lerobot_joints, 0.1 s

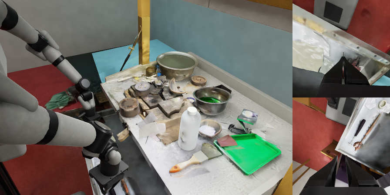R joints -69 81 -100 -110 -13 1 -54, 231 -333 215, -20 -1 -98, 92 34 -19, 22. L joints -39 39 -83 -71 -55 -24 -39, 309 195 17, -10 -1 -99, -34 94 2, 2. Camera 149 -741 839, 39 72 -57, 88 -48 0
{"right_j1.pos": -68.9, "right_j2.pos": 81.5, "right_j3.pos": -99.9, "right_j4.pos": -109.6, "right_j5.pos": -12.7, "right_j6.pos": 1.5, "right_j7.pos": -54.5, "right_grip.pos": 25, "left_j1.pos": -39.4, "left_j2.pos": 38.5, "left_j3.pos": -82.5, "left_j4.pos": -71.4, "left_j5.pos": -54.6, "left_j6.pos": -23.6, "left_j7.pos": -39.1, "left_grip.pos": 2}

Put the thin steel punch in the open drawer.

{"right_j1.pos": -68.9, "right_j2.pos": 81.5, "right_j3.pos": -99.9, "right_j4.pos": -109.6, "right_j5.pos": -12.7, "right_j6.pos": 1.5, "right_j7.pos": -54.5, "right_grip.pos": 25, "left_j1.pos": -39.2, "left_j2.pos": 37.9, "left_j3.pos": -81.6, "left_j4.pos": -70.7, "left_j5.pos": -55.0, "left_j6.pos": -23.6, "left_j7.pos": -38.0, "left_grip.pos": 0}
